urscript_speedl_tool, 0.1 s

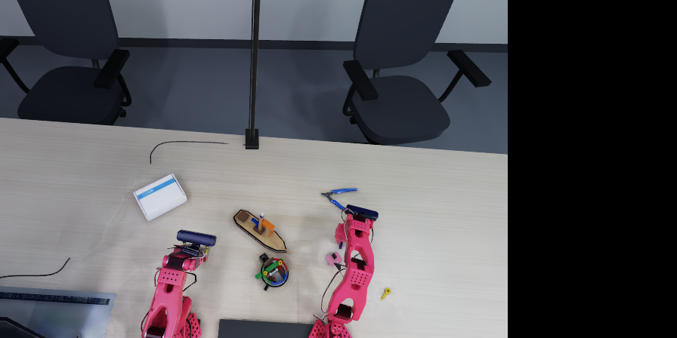R 293 863 328, 1 100 -1, -95 2 31, 21. L -140 785 273, 6 88 47, 99 1 -14, 26. Camera 878, 2 82 57, 100 -3 0

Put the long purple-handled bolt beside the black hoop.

speedl(in_tool([0.000, 0.000, 0.000, 0.00, 0.00, 0.00]), a=5) # right
rq_move(209) # right
speedl(in_tool([0.000, 0.000, 0.000, 0.00, 0.00, 0.00]), a=5) # left
rq_move(197) # left
